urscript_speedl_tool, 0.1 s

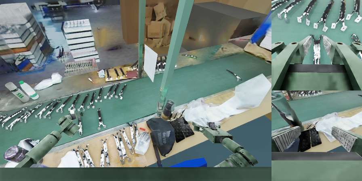R 426 723 378, 1 66 75, 100 0 -2, 85. L -500 878 535, -21 79 58, 94 0 34, 36. Base. Camera 938, 0 73 68, 100 0 0

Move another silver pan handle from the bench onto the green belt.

speedl(in_tool([0.000, 0.000, 0.000, 0.00, 0.00, 0.00]), a=5) # right
rq_move(0) # right
speedl(in_tool([-0.086, 0.046, -0.199, 0.00, 0.00, 0.00]), a=5) # left
rq_move(142) # left
set_base([0.000, 0.000, 0.00])
